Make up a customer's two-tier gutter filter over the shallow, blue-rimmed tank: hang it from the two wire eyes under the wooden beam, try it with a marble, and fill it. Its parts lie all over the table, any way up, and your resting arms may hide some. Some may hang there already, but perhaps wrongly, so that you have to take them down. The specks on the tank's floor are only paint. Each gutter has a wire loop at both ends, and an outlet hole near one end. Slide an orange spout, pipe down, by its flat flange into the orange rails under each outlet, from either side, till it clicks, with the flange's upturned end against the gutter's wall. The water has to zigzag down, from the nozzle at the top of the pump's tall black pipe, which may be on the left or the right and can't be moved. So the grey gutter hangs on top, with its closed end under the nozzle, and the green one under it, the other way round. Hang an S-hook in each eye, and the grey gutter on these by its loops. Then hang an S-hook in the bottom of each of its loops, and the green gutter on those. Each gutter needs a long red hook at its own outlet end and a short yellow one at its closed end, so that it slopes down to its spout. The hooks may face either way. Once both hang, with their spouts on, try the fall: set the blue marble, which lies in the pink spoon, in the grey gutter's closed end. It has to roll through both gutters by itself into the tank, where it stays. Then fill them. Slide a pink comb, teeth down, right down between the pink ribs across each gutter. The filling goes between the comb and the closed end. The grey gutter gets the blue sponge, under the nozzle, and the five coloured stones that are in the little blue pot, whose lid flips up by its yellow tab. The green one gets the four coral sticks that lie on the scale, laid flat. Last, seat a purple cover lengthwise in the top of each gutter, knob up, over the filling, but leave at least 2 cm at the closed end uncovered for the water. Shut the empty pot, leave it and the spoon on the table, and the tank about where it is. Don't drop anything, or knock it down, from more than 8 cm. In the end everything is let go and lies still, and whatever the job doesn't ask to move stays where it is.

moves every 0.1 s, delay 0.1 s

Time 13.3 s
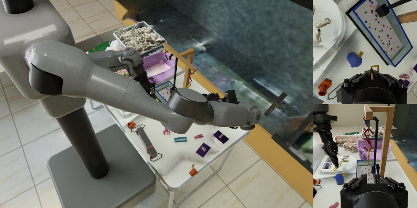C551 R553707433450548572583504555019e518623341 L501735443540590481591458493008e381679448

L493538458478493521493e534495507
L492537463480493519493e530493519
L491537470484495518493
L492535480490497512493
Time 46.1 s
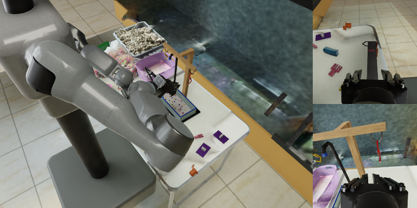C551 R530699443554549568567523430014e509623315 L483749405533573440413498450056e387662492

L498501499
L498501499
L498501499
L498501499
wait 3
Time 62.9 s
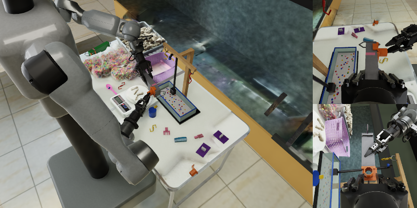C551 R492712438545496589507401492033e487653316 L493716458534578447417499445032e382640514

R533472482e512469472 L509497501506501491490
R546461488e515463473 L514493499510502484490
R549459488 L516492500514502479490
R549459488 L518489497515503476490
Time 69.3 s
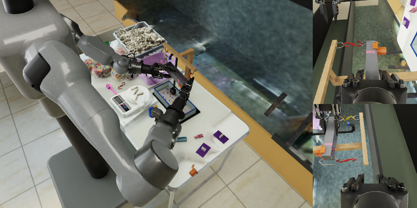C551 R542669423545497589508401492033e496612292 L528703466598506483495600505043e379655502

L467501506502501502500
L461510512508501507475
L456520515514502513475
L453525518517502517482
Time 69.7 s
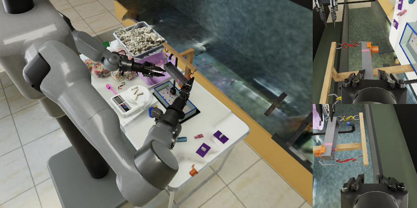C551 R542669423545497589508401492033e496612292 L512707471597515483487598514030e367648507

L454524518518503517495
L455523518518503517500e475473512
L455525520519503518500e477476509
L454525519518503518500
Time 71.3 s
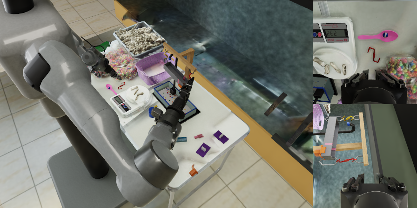C551 R542669423545497589508401492033e496612292 L443749503542585530438503578019e351630515

L497502501
hold
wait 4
L498510500
L497520500
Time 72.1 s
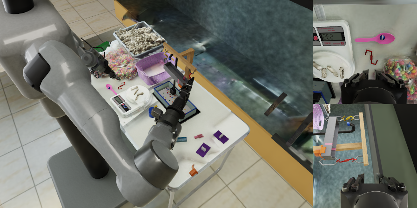C551 R542669423545497589508401492033e496612292 L442750503541585532438501578019e351631515

L497529499
L499531501500501501500
L503527504
L506522507
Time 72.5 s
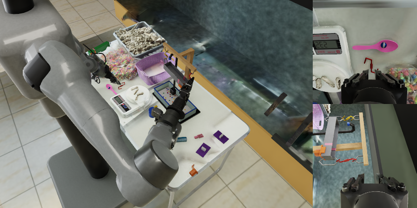C551 R542669423545497589508401492033e496612292 L441760503541586531438501579019e354636513

L506515506
L504510504
L503505502499500500481
L502502500499500500481
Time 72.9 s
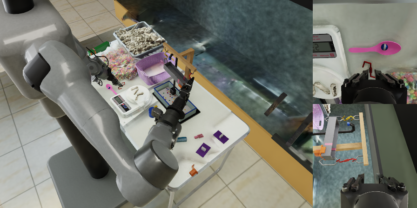C551 R542669423545497589508401492033e496612292 L443766505541586531439500579015e357639512

L501500501500500500490
L501500501500499500494
L501500502500499500494
L501500501500500500494
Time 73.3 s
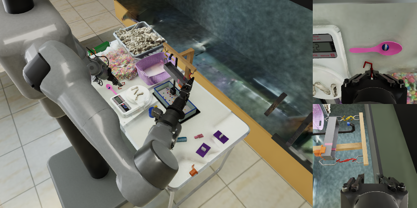C551 R542669423545497589508401492033e496612292 L443766505541586531438501579007e357639512

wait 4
L501490501
L501479501
L509466498496497498494
L517460494491494498494
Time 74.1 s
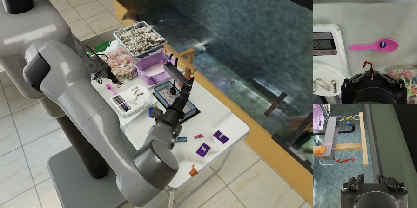C551 R542669423545497589508401492033e496612292 L443762505540586531438501578007e356637513

L531462491482490497494
L541468488476488496494
L546470491474487496494
L544473491474486497494
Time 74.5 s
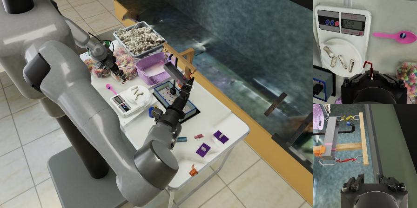C551 R542669423545497589508401492033e496612292 L453750499539592511427523565007e355632516

L544474494474485497494e509506499
L544474491474486497494e511510497
L542475492474485497494
L542476491474485498493
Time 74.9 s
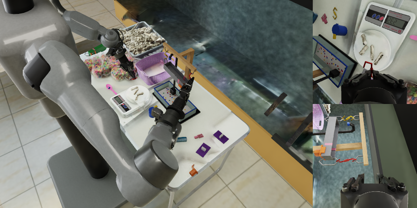C551 R542669423545497589508401492033e496612292 L470739493542589483418545535007e359634516

L542476493474486498493
L542476493474486497493
L541478494474485498493
L540478493474485499493
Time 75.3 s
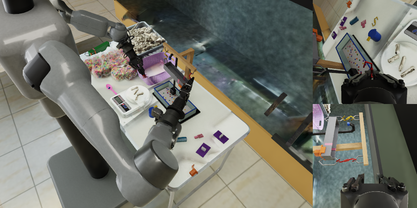C551 R542669423545497589508401492033e496612292 L486729488550576459416554497007e366638514

L539478493475486498493
L537479494476487498493
L530483494480489499493
L525487495483491499493e512516488
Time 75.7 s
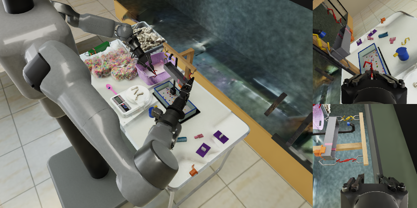C551 R542669423545497589508401492033e496612292 L502720483561557445421549463007e374644511

L517491496488493499493e508513489
L513494497491495500493
L506496499495497500493
L503498500
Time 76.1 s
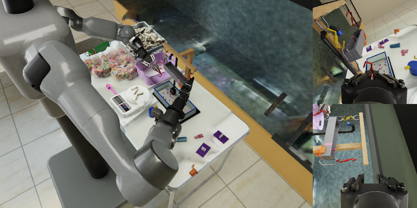C551 R542669423545497589508401492033e496612292 L508716482567548442425542449007e377648508

L501498500
hold
hold
hold
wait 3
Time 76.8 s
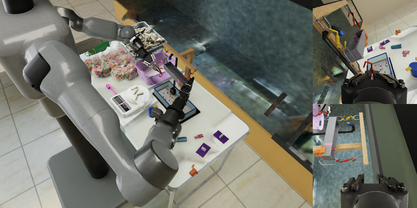C551 R542669423545497589508401492033e496612292 L509716482567547442426542448007e378648508

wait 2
L504500503500503501493
L508500506501505501493
L512499508501503500493
L509501506
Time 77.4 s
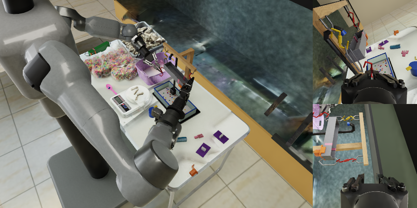C551 R542669423545497589508401492033e496612292 L511715483565547440424542451007e381648508

L505504504
L505504503
L505505502
L505506502
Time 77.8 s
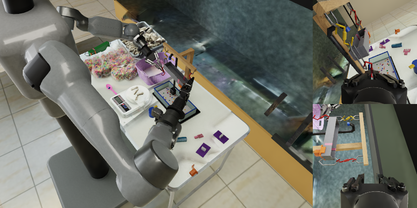C551 R542669423545497589508401492033e496612292 L513716485565547440424542451007e385648507

L504507501
L503508502
L503508501
L503508502
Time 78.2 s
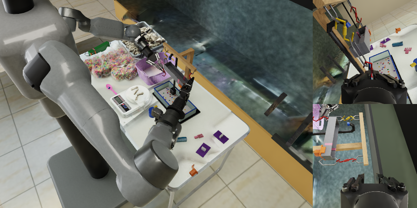C551 R542669423545497589508401492033e496612292 L514719486565547440424542451007e387649507

L502505501
L501502500
hold
hold
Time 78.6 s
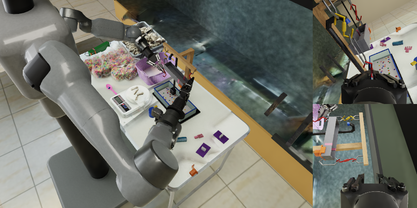C551 R542669423545497589508401492033e496612292 L515720486565547440424542451007e388650506

hold
L500501499500501500514
L500501499500500500507
hold
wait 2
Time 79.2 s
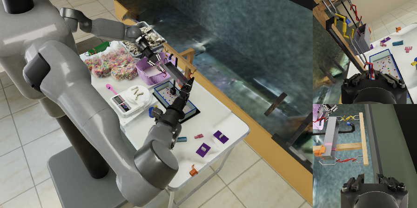C551 R542669423545497589508401492033e496612292 L515720486565547440424542451014e389650506

hold
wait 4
R495508499497497496485 L494498507
R490516498494493492485 L488496514
R485529496490489486490 L484492519
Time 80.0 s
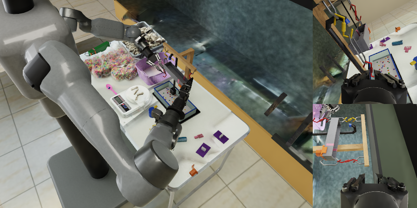C551 R540671423542497591504400495025e496612292 L513720487564548440423542451014e387649507

R481537496487486481500 L484488519
R480542495485485479500 L487488515
R480543495485484478500 L490491511
R480543495485484478500 L495495504
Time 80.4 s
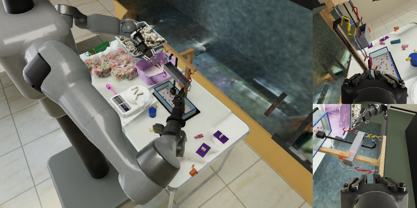C551 R531685422522506597476404511019e497614294 L507717495564548440424542451014e382646509

R480543496485484478500 L498497501
R479541496485484478500 L500498499
R479541496485484478500 Le500505496
R479540496485484478500 Le501505496
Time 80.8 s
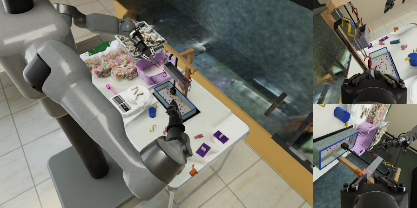C551 R521703420503524597443420521019e499615296 L506716495564548440423542451014e381646510

R479540497486483478500 L502498499
R478539497486483478500 L502499498
R478540497486484478500 L502499499
R476538498486483478500
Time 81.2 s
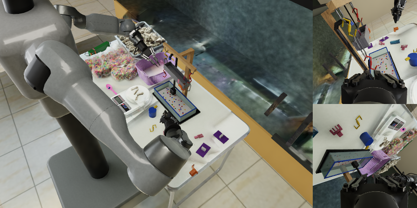C551 R512721417492546589417448519019e501616299 L506716495564548440424542451014e381647509

R475538499486483479500
R476536500486484479500
R476535500487484480500
R478528501490486484500
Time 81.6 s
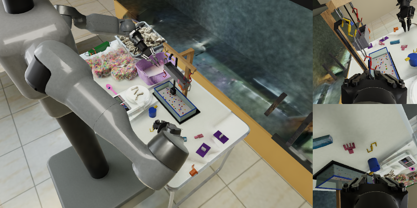C551 R503738415490567574402480505019e503617302 L506716495564548440423542451014e381647509

R481524501491488487500
R486517501493492491500
R488511502496494493500
R494506501498497496500
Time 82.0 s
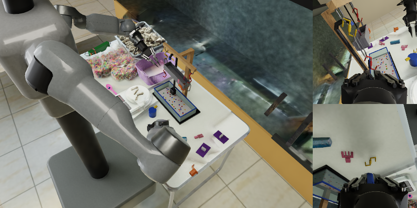C551 R497748414493577564400498492019e505620306 L506716495564547440424542451014e381647509

R496502501
hold
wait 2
R498509503
R498519505500501500500
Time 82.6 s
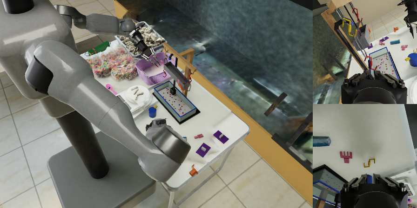C551 R496749415494577563400500490019e506621308 L506716495564547440424542451014e381647509

R496528508
R493532509500502501500
R493528512
R493523512
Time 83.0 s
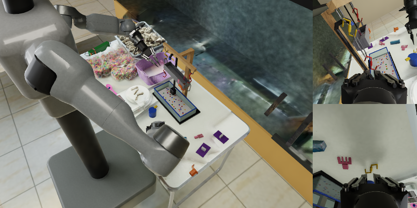C551 R496759418496577563400500493019e506628314 L506716495564547440424542451014e381647509

R496515511
R498510509
R499505505500500500481
R499502502500500500481
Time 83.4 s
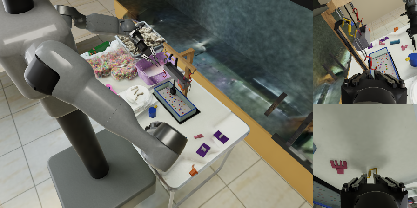C551 R495764422495577563400500493015e506633319 L506716495564547440424542451014e381647509

R499501499500500500489
R500501499500500500494
R500501499500500500494
R500501499500500500494
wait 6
R499490499 L497498494499496503500
R499479499 L494496489499491506500
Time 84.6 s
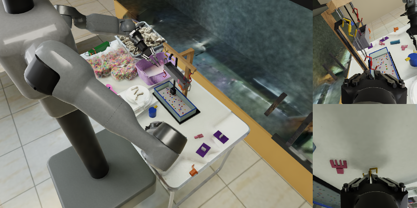C551 R494764422495577563400500493007e506632318 L506716495565548441424541450014e380647509

R506466503500505506494 L486491478497484509500
R513460505500510511494 L483487471496479511500
R522464509501516516494 L481486460495478512500
R525472511500519521494 L484484455495478512500
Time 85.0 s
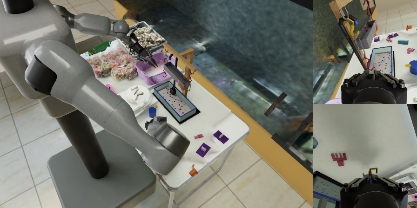C551 R495753423491577563401487502007e507627314 L502714490571556458436527428014e366646509

R526478510500520522494 L489488447495478513500
R528477512500521522494 L495490441495478512500
R526478510500521523494 L504494435495483509500e509537468
R526478512500520522494 L509498435496486507500
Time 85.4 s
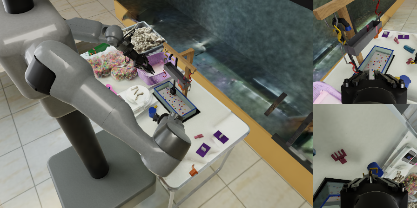C551 R503744427484574565416455530007e507625312 L500711472570568479461512409014e361649505

R526479511500520522494 L513502441497487507500
R525478512500521523494 L510507443499488509500e571476528
R525478511500521523494 L510510441500488509500e572493505
R524479510500520522494 L511509438499488509500e566511482
